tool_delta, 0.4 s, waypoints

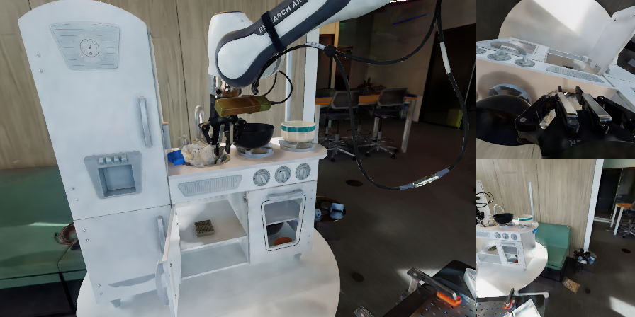R -53 196 676, -10 97 22, -88 2 -48, 34. Camera 518, -1 31 95, 100 3 0

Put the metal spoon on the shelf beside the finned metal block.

R494503508499498500500
